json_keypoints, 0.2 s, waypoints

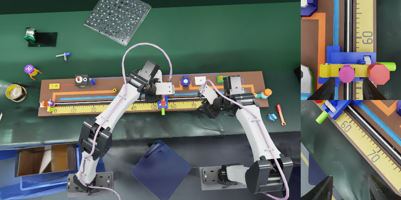R 300 -210 160, 16 50 -85, 73 -64 -25, 38. L 371 -34 128, -1 -49 -87, -100 1 0, 28. Camera 81 24 1084, 27 -1 -96, -5 -100 0
{"right": {"points": [280.9, -270.0, 261.7, 278.6, -190.9, 166.9, 320.7, -228.2, 152.6]}, "left": {"points": [372.0, 23.8, 232.9, 346.9, -34.1, 128.0, 395.2, -34.7, 127.9]}}

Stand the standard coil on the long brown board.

{"right": {"points": [280.9, -270.0, 261.7, 278.6, -191.0, 166.9, 320.8, -228.4, 152.5]}, "left": {"points": [369.9, 31.7, 257.2, 346.8, -28.3, 153.0, 394.9, -28.9, 153.8]}}
